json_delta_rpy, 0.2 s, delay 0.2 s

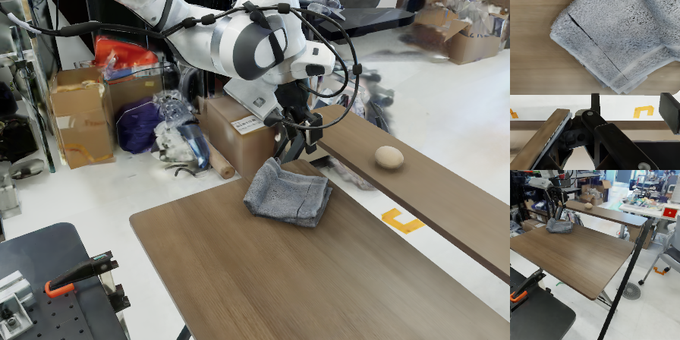R 771 234 149, 28 3 -96, -4 100 2, 60. Camera 288 -429 625, 41 72 -55, 87 -49 0

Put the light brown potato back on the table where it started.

{"arm": {"position": {"x": 9.7, "y": -14.7, "z": 7.0}, "rotation": {"roll": 0.0, "pitch": -1.0, "yaw": 0.5}, "grip": 1.00}}
